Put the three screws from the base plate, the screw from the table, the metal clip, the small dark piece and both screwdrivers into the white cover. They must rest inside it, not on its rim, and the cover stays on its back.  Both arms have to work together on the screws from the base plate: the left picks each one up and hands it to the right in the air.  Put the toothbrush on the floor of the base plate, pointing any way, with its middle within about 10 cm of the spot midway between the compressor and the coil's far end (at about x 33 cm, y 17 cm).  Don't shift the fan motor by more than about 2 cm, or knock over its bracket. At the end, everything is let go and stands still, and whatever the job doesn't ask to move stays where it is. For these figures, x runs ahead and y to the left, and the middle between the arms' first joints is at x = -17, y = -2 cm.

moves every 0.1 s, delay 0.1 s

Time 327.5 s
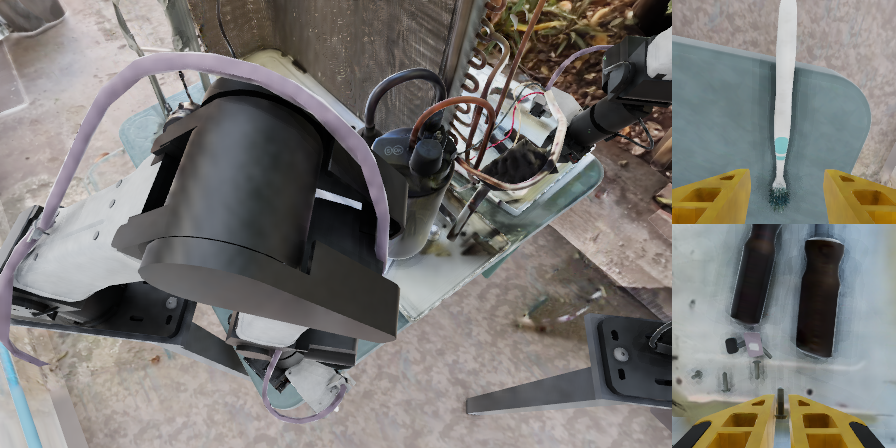C563 R589667368476594523573502569005 L470664272499600493431494428036

R495517500 L503514511507501498500
R495516500 L501515510507501499500
R494516497 L499513510506501500500
R494516496 L501511509506501499500
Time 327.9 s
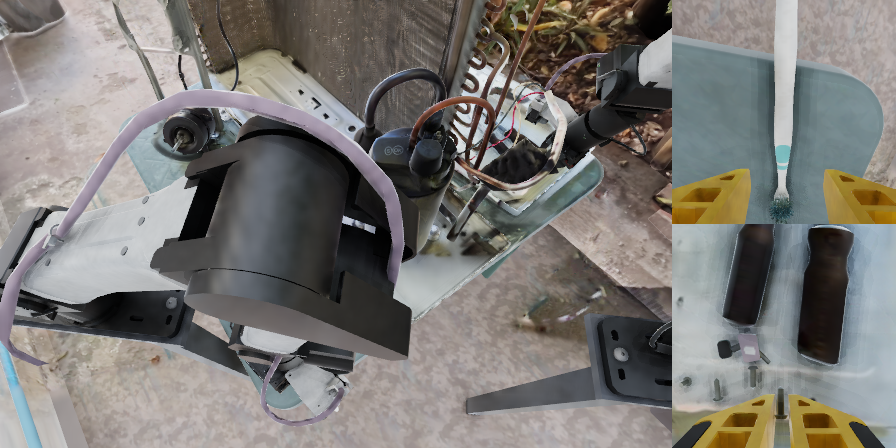C563 R589671368476594523572502569005 L470669273499600494430495429036

R494514498 L502510509506500499500
R494512498 L502506509506500499500
R494509498 L502504508506500499500
R494508498 L503502508505500499500
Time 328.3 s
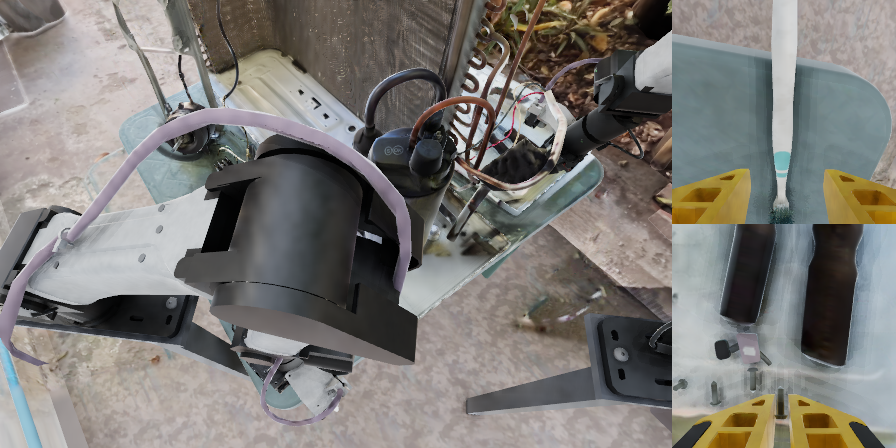C563 R589672368476594522572502569005 L470671273499600495430495429036

R494508498 L502502508505500499500
R494508498 L502502508505500499500
R495507498 L502502508506500499500
R497505498500499500515 L502502507505500499500
